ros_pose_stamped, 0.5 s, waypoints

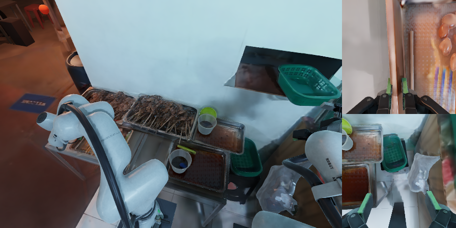R 348 -322 484, 46 0 -89, -2 -100 -1, 91. L 303 911 32, 28 -1 -96, -1 -100 1, 19. Camera -154 82 1055, 63 19 -75, 29 -96 0
right_pose: {position: {x: 0.3483, y: -0.3219, z: 0.4844}, orientation: {x: -0.971, y: 0.013, z: -0.237, w: 0.004}}
right_gripper: {position: 0.0905}
left_pose: {position: {x: 0.3033, y: 0.9106, z: 0.0321}, orientation: {x: 0.990, y: -0.004, z: 0.141, w: 0.006}}
left_gripper: {position: 0.0193}

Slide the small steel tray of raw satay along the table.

left_pose: {position: {x: 0.3075, y: 0.8672, z: 0.0480}, orientation: {x: 0.988, y: -0.012, z: 0.156, w: 0.013}}
left_gripper: {position: 0.0000}
